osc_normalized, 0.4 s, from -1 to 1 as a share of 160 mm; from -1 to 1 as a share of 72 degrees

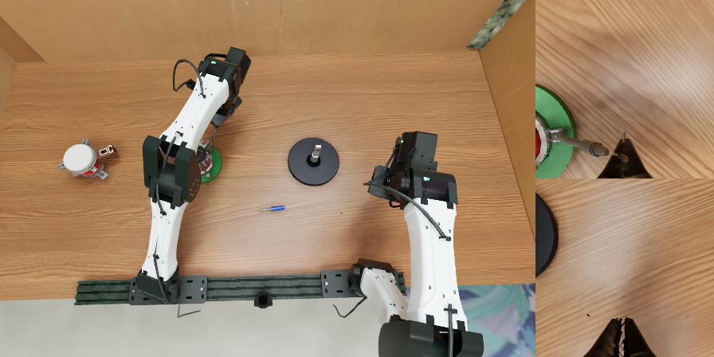R 223 -304 174, 31 -10 -95, -34 -94 -1, 0. L 473 119 97, 16 27 -95, 75 -66 -6, 0. Camera 4 -19 907, 32 0 -95, -3 -100 -1

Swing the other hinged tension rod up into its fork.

[0.000, 0.000, 0.000, 0.000, 0.000, 0.000, 1.00, 0.026, -0.006, -0.245, 0.002, -0.016, 0.050, 1.00]
